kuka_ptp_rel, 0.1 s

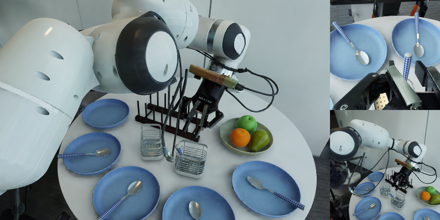R joints 0 58 -20 -58 15 67 -11, 553 -93 210, -70 17 -69, 15 98 9, 37. Camera 10 -251 710, 73 33 -60, 41 -91 0

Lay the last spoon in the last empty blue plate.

PTP_REL {A1 -0.06, A2 0.04, A3 0.00, A4 0.00, A5 0.06, A6 -0.01, A7 0.11}
GRIP(36.4)
